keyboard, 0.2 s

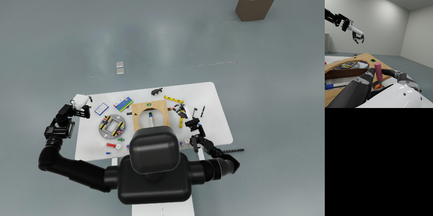R 64 977 552, -93 -16 32, 34 -17 92, 11, tips -3 147 195, -4 163 211, -19 118 166, -41 123 160, -62 131 156. L -499 977 581, 23 93 29, 13 -33 94, 30, tips 13 118 202, 14 168 216, 27 115 170, 49 119 164, 70 124 158. Camera 1151, -1 87 49, 100 1 0

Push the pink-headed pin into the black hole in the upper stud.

R> f5 w2 x11 L> x1
